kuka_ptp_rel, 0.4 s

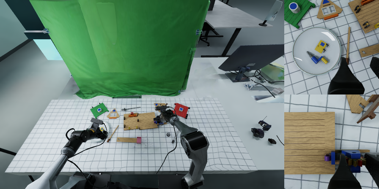R joints 19 108 -67 -11 28 16, 403 -177 55, 35 4 -94, 13 -99 0, 39. L joints -5 64 -38 -9 40 18, 257 243 139, 46 -17 -87, -32 -95 2, 50. Camera -58 -43 899, 65 2 -76, 2 -100 -1

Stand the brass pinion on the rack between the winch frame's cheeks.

R: PTP_REL {A1 0.00, A2 -0.17, A3 0.35, A4 -0.06, A5 -0.45, A6 -0.02}
R: GRIP(53.8)
L: GRIP(51.2)
